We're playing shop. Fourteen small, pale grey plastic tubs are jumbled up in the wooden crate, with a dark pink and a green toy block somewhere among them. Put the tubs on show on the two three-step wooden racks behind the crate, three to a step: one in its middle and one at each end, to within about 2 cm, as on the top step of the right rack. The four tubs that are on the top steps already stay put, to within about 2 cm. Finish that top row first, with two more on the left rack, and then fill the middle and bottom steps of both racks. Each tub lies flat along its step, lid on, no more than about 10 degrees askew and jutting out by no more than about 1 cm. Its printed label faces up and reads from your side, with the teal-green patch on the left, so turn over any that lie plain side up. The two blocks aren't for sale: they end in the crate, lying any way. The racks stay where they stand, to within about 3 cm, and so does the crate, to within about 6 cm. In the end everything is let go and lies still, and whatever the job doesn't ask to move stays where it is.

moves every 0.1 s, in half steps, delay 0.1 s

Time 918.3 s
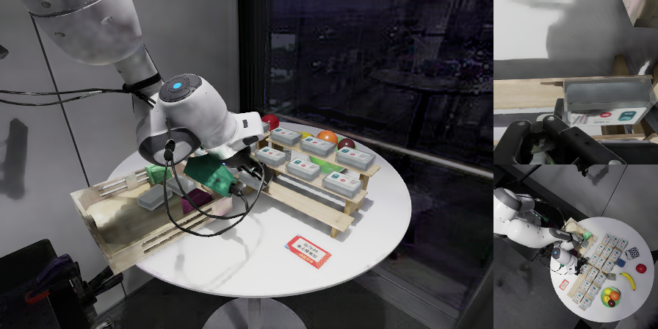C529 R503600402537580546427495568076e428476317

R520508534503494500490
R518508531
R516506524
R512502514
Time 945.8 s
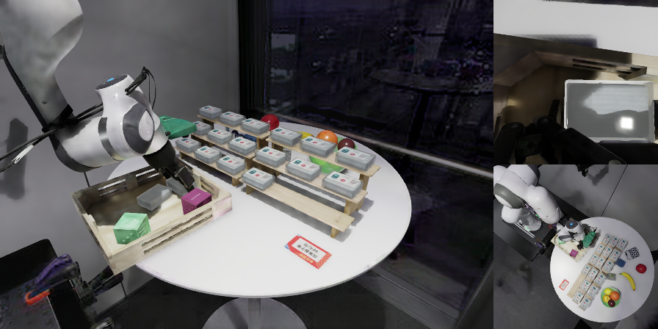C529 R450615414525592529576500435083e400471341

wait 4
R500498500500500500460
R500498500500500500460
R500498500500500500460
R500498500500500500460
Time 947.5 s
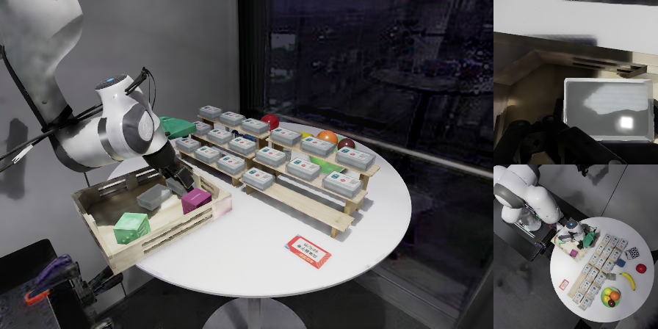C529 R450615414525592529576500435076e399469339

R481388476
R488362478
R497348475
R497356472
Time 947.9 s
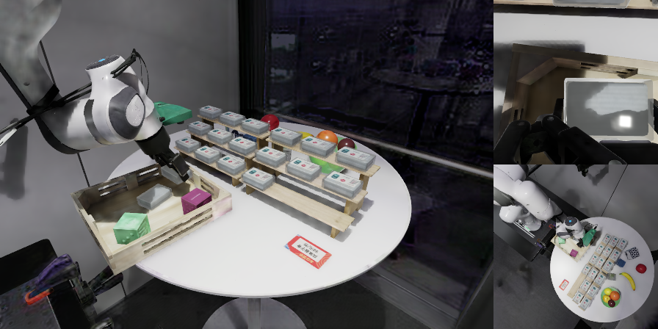C529 R449600415524592531576502435076e395463328

R491370472
R490402476
R490426482
R491458486
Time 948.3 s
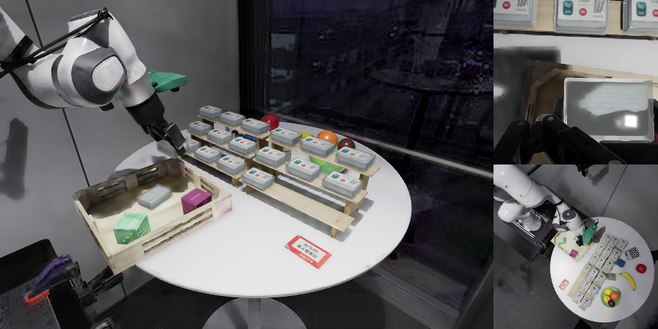C529 R449584413526592530576500435076e386458316

R490482490
R489496495
R487500496
R489498497
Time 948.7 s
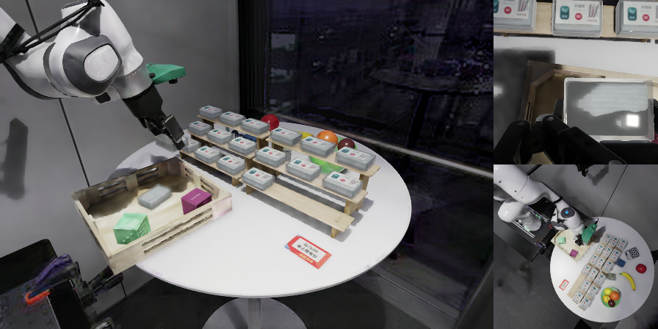C529 R449580412527592529576499434076e383457313

R490496499
R492496500
R494494500
R497492500
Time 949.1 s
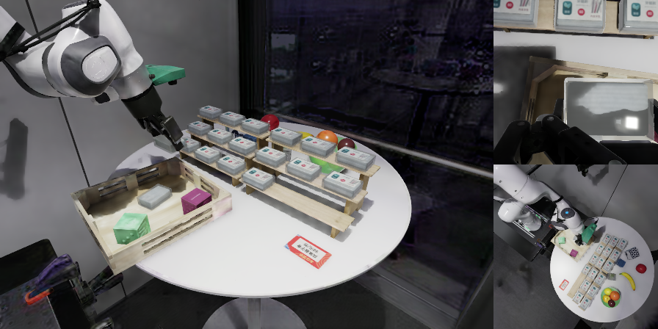C529 R448581412525592529576500435076e383457313

R500494500
R501496499
hold
hold
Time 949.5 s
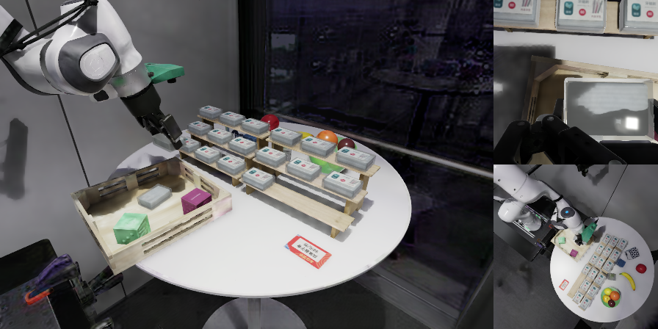C529 R448580412525592529576500435076e382457312

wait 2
R512508487500506503490
R524512473501512504490
R544522445504530507490
R564530422506544508490
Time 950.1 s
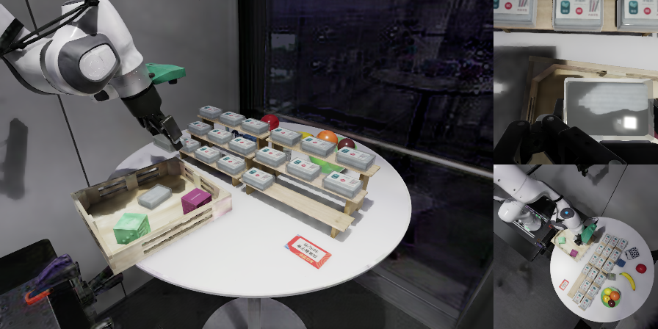C529 R448580410524593528574501433076e383457312

R577536408506566506490
R583536402506580503490
R582536407501588499490
R578538411500590497490
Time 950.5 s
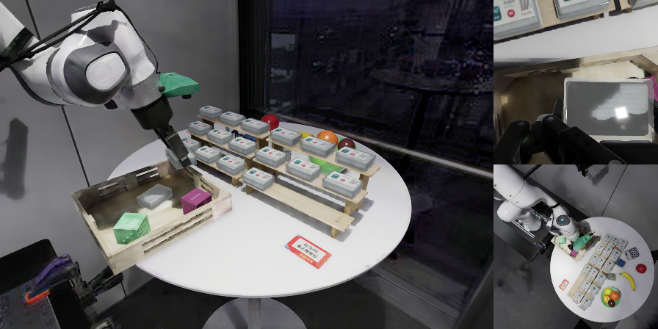C529 R459585397529594521550504413076e384457311

R573544412499586507490
R576548415500582520490
R575546428502566535490
R561538456505546532490
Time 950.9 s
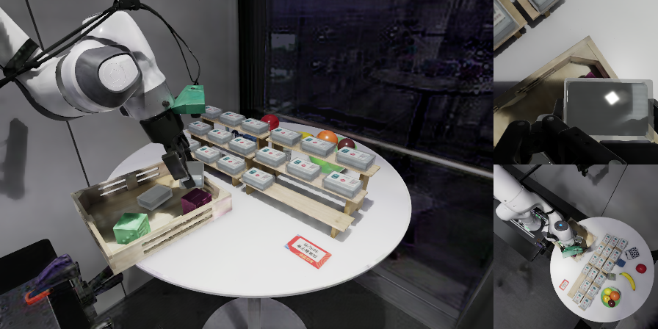C529 R469589379528596505503505400076e386457311

R564540462508536544490
R562540465511528555490
R566542458514524566490
R573540456514516569490
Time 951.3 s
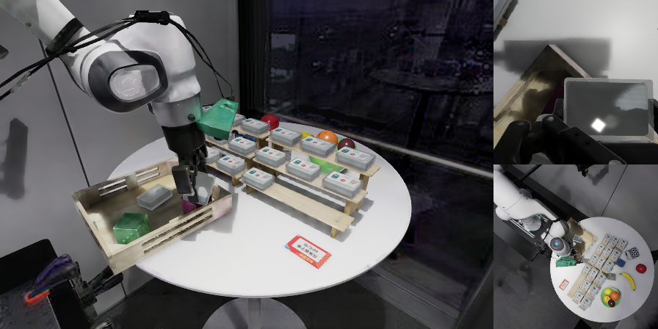C529 R472591373506600508487508401076e392458312

R577542458514514569490
R574546460511510566490
R573550462510508565490
R570552465508504561490
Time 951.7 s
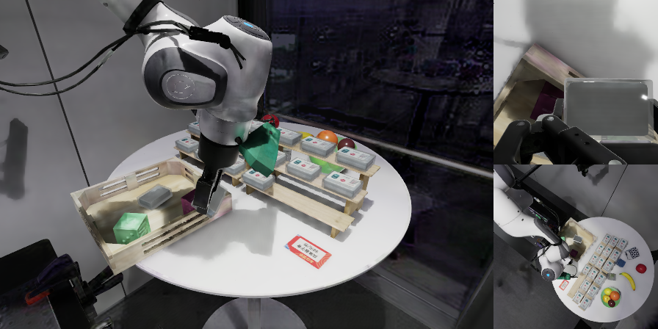C529 R478592365468593518477510403076e408464316

R569554463505504558490
R569554461504502554490
R566554458502502549490
R564554456501500545490e641620483
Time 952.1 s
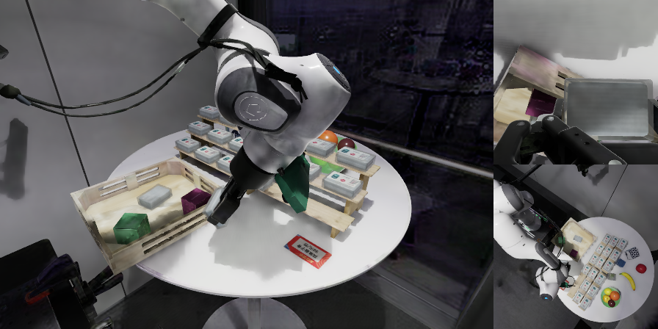C529 R483594360444580522474508404076e425474317

R561556454499500541490e631624473
R560556452498500537490
R557560447494498533490
R550566448489498526490
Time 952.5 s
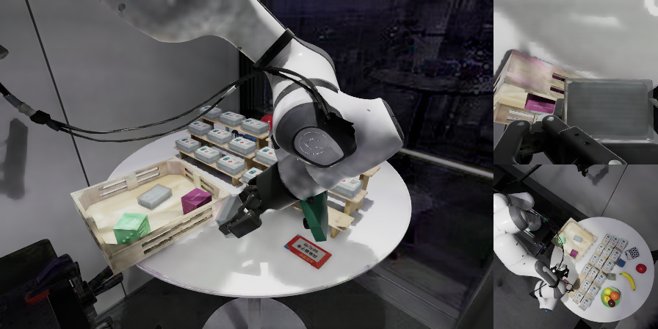C529 R487596357431567525473508404076e438485315

R543574455488496521490e579610473
R535578464488496513490e563594472
R526578470486498509490
R522570471487502504490
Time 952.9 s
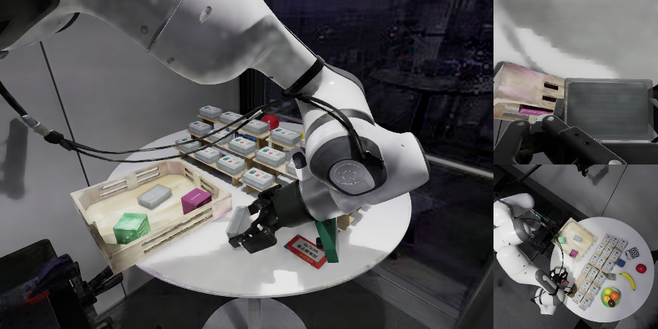C529 R491602354424560524475507403076e447496313

R518562473486502503490
R515552473484502502490e525542477
R515546473484502502490e522536477
R515542476486502500490
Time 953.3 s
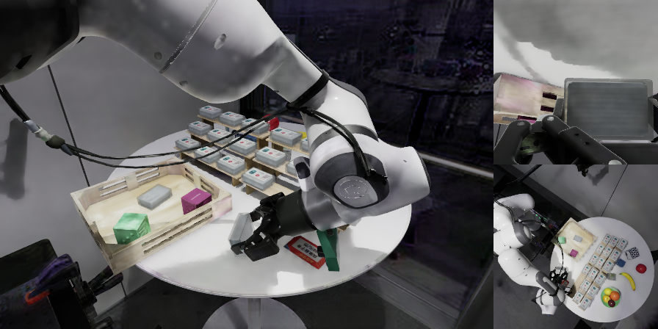C529 R491604354423559523475506403076e449499311

R518544473486504500490
R518546473486504500490
R516546474486502500490
R514544480489502500490
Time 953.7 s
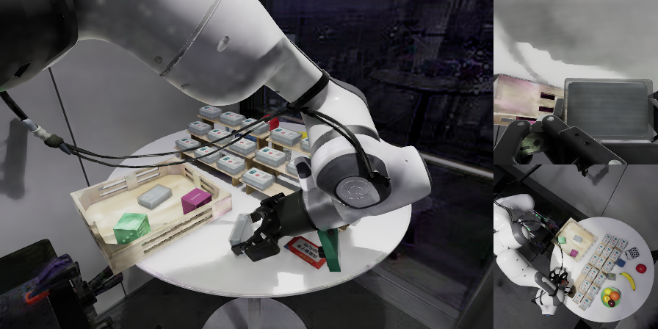C529 R492605353423560523475504403076e449500310

R511534488494502500490
R507522496
R503506500
hold
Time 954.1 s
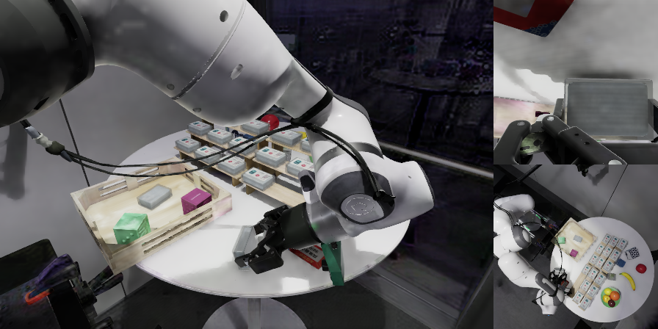C529 R494610351423560522473501404076e452504309

hold
R497498500
R496498499
R496498499
R496498499
R496498499
R496498499
R496498499
R496498499499500499514
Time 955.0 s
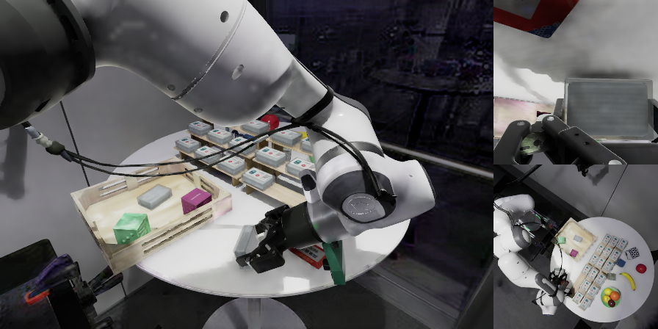C529 R494610351423560522474501404076e452504309

R496498499499500499507
R496498499499500499507
R496496499
R494496497
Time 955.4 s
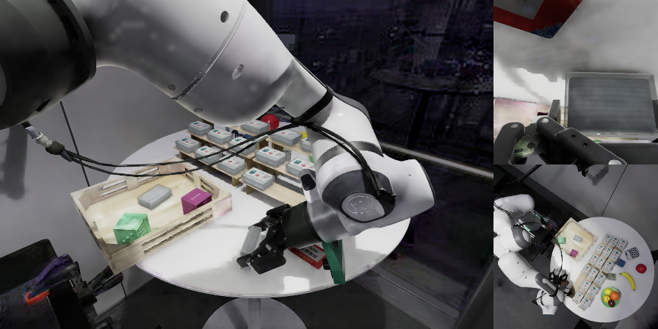C529 R494610351423560522474501404083e452504309

R496496496
R497496494
R499498496
hold
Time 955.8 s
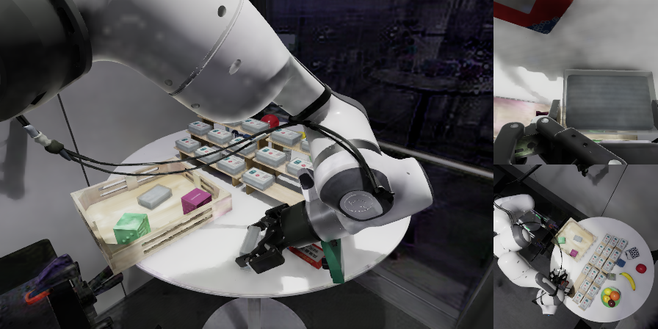C529 R493610351424561521474500404083e451503309

hold
hold
R506504503497500492500
R513508504495500482500
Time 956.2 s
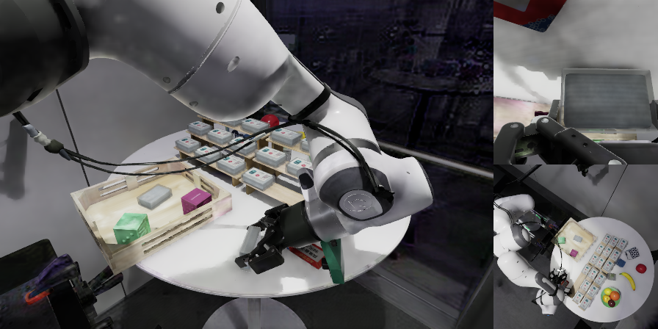C529 R494610350424561521474500404083e451502309

R513504501489500465500
R506498497485498452500e435396496
R496490493482498444500e415374493
R486482492482498441500
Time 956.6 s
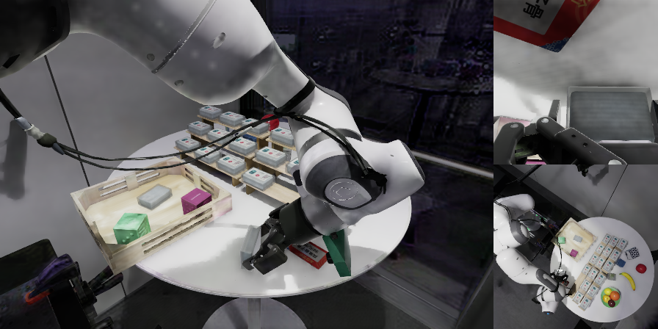C529 R498613351436575518473501404083e446495310

R480478492483500439500
R480482489482502438500
R481486488480502440500
R483490492480502440500
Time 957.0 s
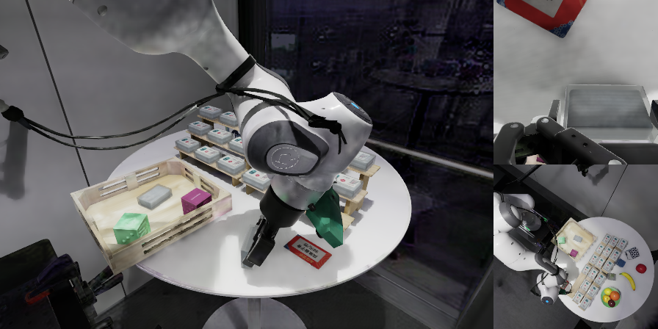C529 R499612350468594510474501403083e432478311

R486492495480502440500
R491492495480502440500
R496490493482504441500
R497490494483504442500
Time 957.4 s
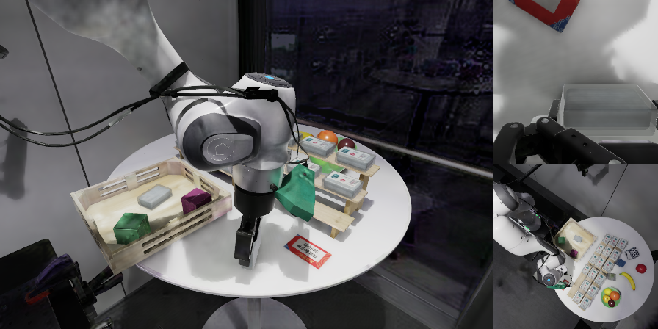C529 R499612350496600501475500403083e421470313

R499490496486504448500
R500490497489504456500
R504492499491504463500
R510490498492504468500
